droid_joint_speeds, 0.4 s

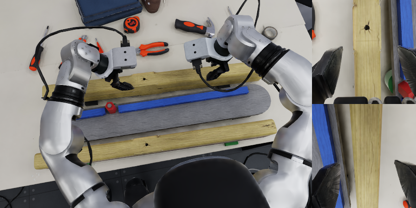R joints -108 -54 93 23 35 33 74, 338 -144 130, 3 17 -98, 100 -6 1, 65. L joints -92 47 -66 42 -30 13 -82, 353 75 132, -2 -57 -82, -100 6 -2, 65. Camera 86 52 682, 30 -6 -95, -19 -98 0

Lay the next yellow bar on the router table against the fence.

[0.07, 0.03, 0.00, 0.02, 0.01, -0.02, -0.05, 0.21, 0.05, -0.08, -0.02, 0.15, 0.01, -0.10, -0.02, 0.21]
